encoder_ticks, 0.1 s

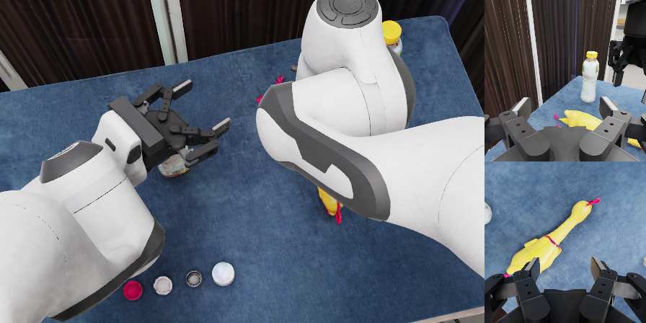R joints 0 6 8 -128 -1 134 84, 531 -176 191, 0 -1 -100, -87 49 -1, 64. L joints -19 12 8 -134 -124 124 106, 586 -7 231, 55 -81 -23, -83 -56 0, 85. Camera 153 3 1038, 37 -6 -93, -15 -99 0
2049,2112,2139,591,2031,3569,3001,64,1827,2187,2135,527,634,3463,3249,85

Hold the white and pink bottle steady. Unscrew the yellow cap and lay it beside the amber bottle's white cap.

2036,2125,2128,633,2037,3540,2996,64,1806,2219,2114,567,589,3489,3261,85
